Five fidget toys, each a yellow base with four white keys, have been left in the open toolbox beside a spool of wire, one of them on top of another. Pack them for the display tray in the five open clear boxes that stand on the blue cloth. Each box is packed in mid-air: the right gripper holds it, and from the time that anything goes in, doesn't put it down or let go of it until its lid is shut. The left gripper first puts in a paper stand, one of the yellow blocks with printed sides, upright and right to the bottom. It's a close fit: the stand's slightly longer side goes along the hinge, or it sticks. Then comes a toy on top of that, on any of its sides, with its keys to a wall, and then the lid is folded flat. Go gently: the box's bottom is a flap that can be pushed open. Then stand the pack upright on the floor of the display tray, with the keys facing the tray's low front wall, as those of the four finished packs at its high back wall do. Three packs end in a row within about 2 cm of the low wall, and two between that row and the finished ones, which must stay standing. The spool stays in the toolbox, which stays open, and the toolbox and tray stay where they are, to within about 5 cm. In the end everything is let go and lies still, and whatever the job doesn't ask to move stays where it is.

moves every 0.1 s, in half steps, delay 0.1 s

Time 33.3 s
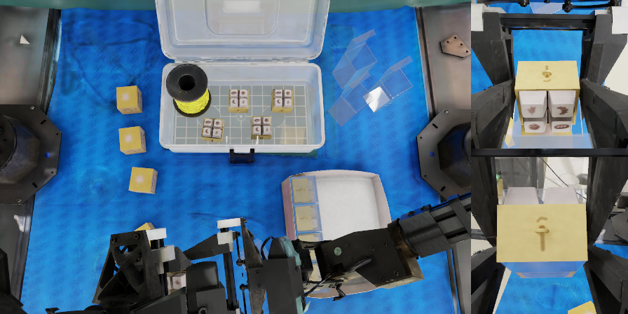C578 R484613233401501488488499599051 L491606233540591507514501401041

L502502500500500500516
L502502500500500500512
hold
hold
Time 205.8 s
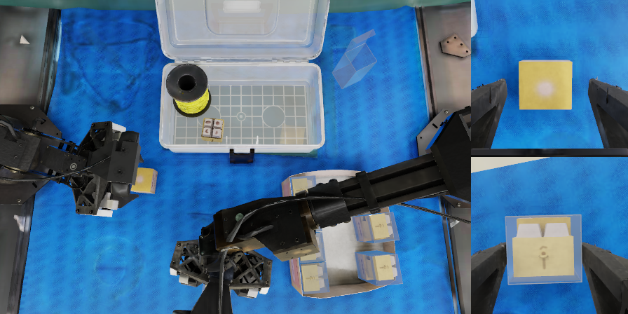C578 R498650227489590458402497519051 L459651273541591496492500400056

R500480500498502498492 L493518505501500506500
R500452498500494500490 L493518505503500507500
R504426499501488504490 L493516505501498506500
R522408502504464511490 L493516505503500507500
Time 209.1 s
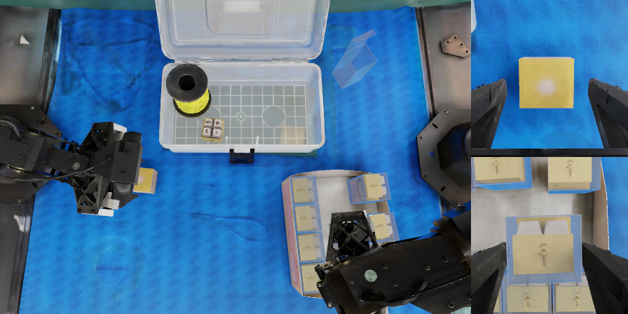C578 R554632239539592502508499400051 L458652274539592497492500400056

R509516508502500490490 L498504502
R505510505501500494490
R502504502
R502502502
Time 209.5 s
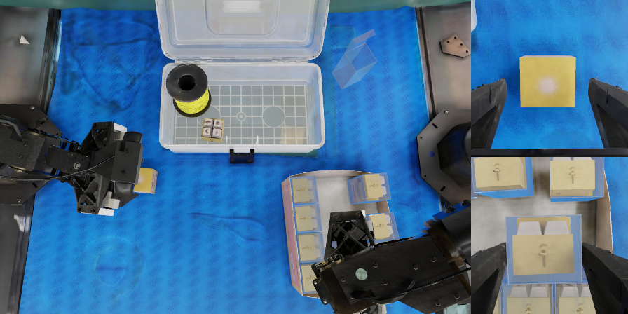C578 R555634239542591503508500400051 L458653274539592497492500400056

R504504503
R502504502
R502504502
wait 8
R500504500
R500508500500502500490
R498520500500504498490
R498530500
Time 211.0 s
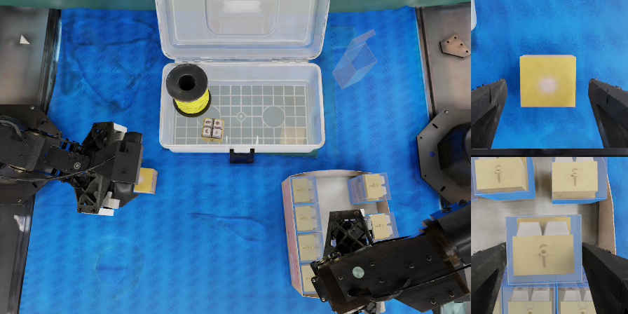C578 R555636240543590503507500400051 L458653274539592497492500400056

R498538502500506500490
R498542502
R498544500
R500544500
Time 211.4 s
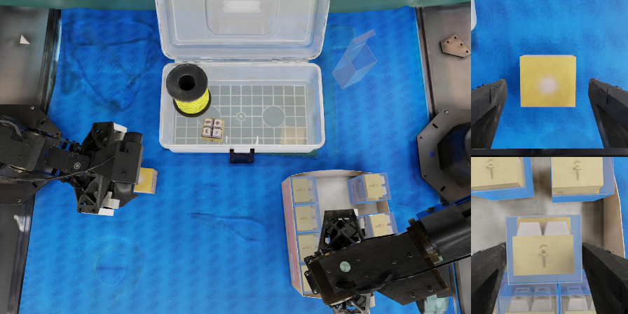C578 R555643240544590502505500400051 L458653274539592497492500400056

R500540498
R500536500
R498528498
R500522498
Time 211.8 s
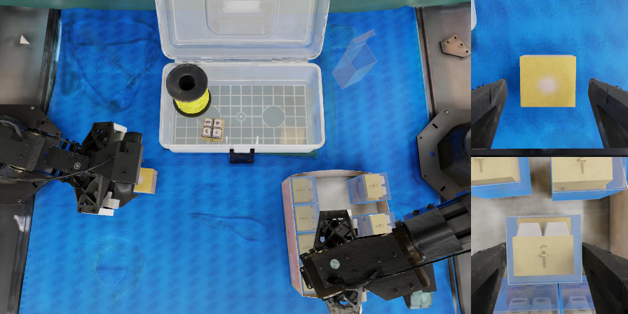C578 R555649240544590502505500400051 L458653274539592497492500400056

R500512500
R500508500
R500508500502500500514
R500508500502500500505
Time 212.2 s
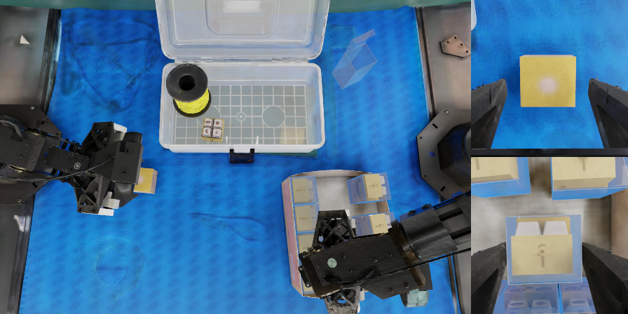C578 R554650240544590502505500400052 L458653274539592497492500400056

R502504498
hold
hold
hold
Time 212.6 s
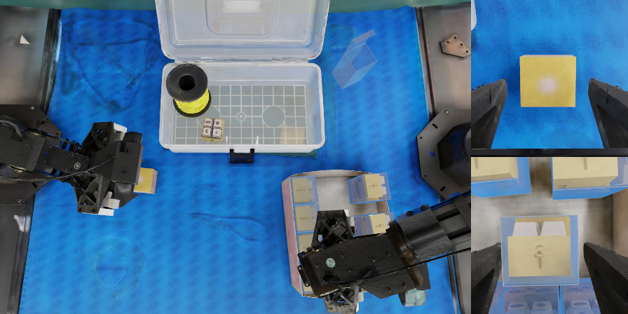C578 R555651240544590502505500400056 L458653274539592497492500400056

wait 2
R498498500
R496484497
R493472495497500504500
R489450494493508507500
R483430493488514512500
R478426498474540518507
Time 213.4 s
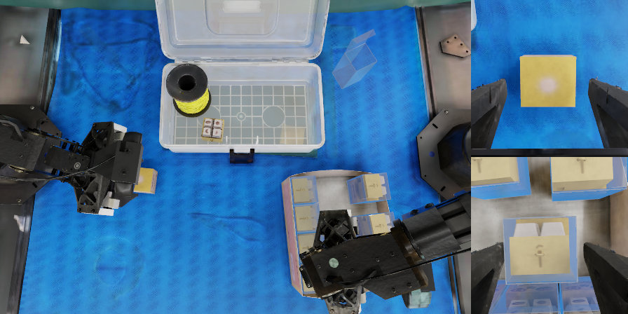C578 R554646240543591499502498400056 L458653274539592497492500400056

R473432503463562522507
R470444519455584524505
R470452527453596524500
R474458540453604524500
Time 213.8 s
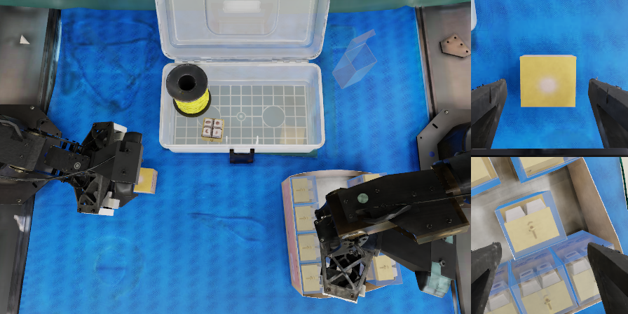C578 R550636242522590463461473412062 L458653274539592497492500400056

R477460548455606522500
R480464561459608521500
R483466570462610519500
R485470581463610522500
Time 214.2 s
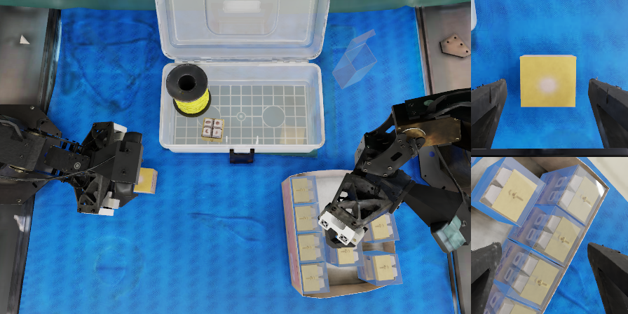C578 R548631251483580442426451454062 L458653274539592497492500400056

R489472590463610522500
R493476602464610520500
R495478611462612517500
R502482620461612515500
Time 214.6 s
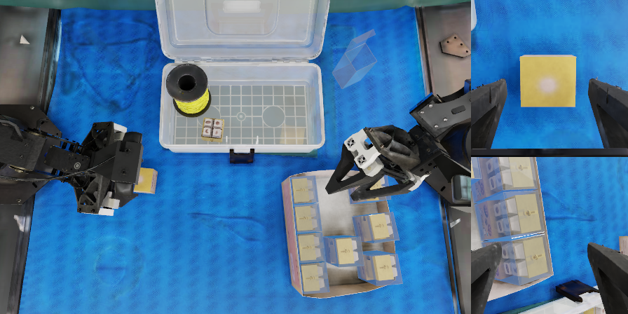C578 R547625269432560458427436526062 L458653274539592497492500400056

R506484627461610515500
R511490634459610513500
R517494638457608512500
R523500637455606514500
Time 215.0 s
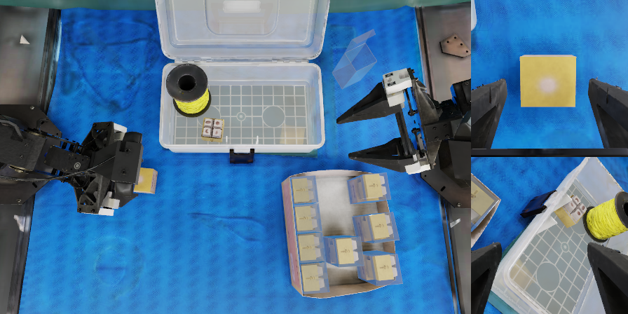C578 R550622291411546498469445578062 L458653274539592497492500400056

R527504637452606515500
R534512633450606517500
R538516631454604520500
R542522620462602517500
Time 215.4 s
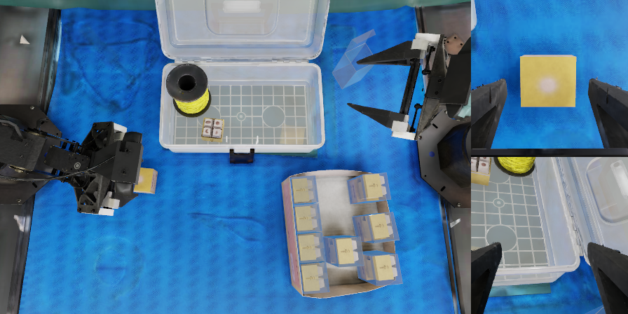C578 R555622312417542536525471592062 L458653274539592497492500400056

R549530609462602515500
R549540585466596510500
R545540565471588505500
R529540540480562498500
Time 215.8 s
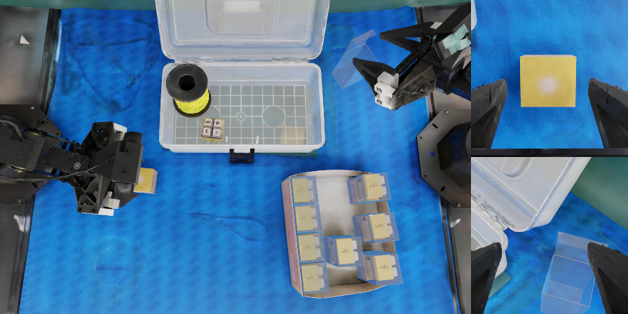C578 R565630330450550570581498559062 L458653274539592497492500400056

R518538524488540498500
R504526511496518497500
R497514506500506498500
R493506505
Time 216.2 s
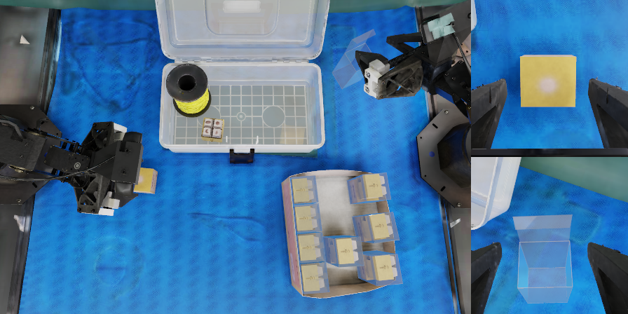C578 R568635333463555575590502544062 L458653274539592497492500400056

R491502502
R493500503
R495502503
R495500503
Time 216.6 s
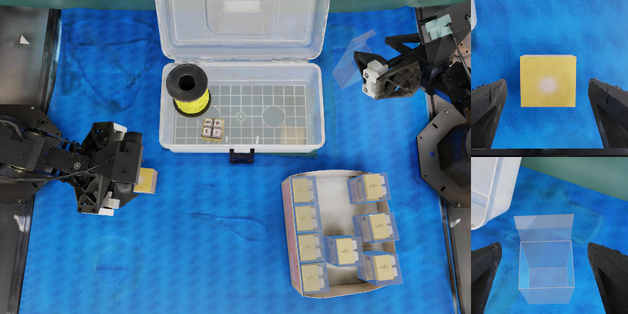C578 R568635333462555575590502544062 L458653274539592497492500400056

R495500503
R495500503
R495500503
R495500503
R495498503
R496496501
R498498502
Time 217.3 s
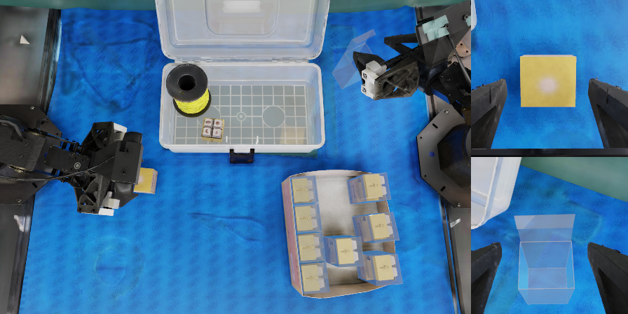C578 R568636333463555575590500544062 L458653274539592497492500400056

hold
hold
R500502500 L500504500
R502506500 L498508500
